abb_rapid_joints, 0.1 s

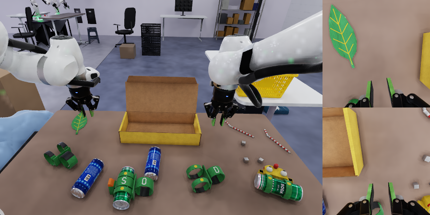R joints 30 1 -10 -123 1 122 22, 500 -227 136, -1 0 -100, 0 -100 0, 32. L joints 11 0 -18 -129 2 137 -14, 554 344 126, 14 0 -99, 14 -99 2, 32. Camera -113 2 595, 84 1 -54, 2 -100 1
T_ROB_R: MoveAbsJ [29.8,0.8,-9.8,-123.2,0.9,122.5,22.5], vmax, fine, tool0;
T_ROB_R: g_MoveTo 32.2;
T_ROB_L: MoveAbsJ [10.8,0.0,-18.3,-129.0,2.2,136.7,-14.2], vmax, fine, tool0;
T_ROB_L: g_MoveTo 32.1;

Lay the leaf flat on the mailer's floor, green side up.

T_ROB_R: MoveAbsJ [29.9,0.9,-9.7,-123.3,0.7,122.6,22.9], vmax, fine, tool0;
T_ROB_L: MoveAbsJ [13.7,5.2,-15.3,-122.8,2.2,130.3,-11.6], vmax, fine, tool0;
T_ROB_L: g_MoveTo 31.7;
